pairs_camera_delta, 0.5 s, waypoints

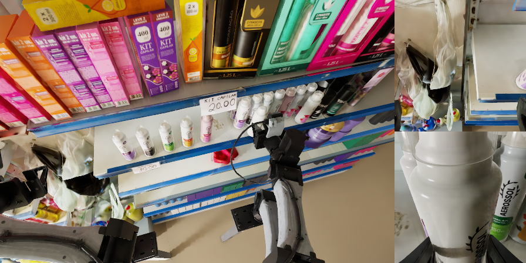R 235 -26 742, -23 -65 72, 97 -20 14, 43. L -426 106 472, -21 -36 91, 96 -23 13, 98. Camera 707, 0 -54 -84

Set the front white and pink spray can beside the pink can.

R: position x=-40 y=+8 z=-5 rotation rx=-0.6 ry=+6.5 rz=+9.1 grip=-43 | L: position x=+0 y=+0 z=+0
